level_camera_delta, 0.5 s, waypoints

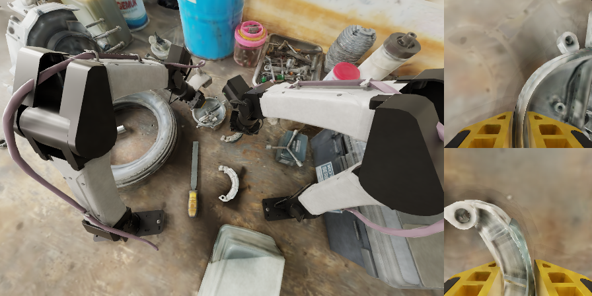R 104 502 269, 5 97 23, 98 0 -21, 23. L -66 510 398, 40 87 30, 72 -9 -69, 10. Camera 542, 5 94 35, 100 -5 0

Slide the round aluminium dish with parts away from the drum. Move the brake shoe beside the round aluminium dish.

R500519501502501499489 L500500500500500500490
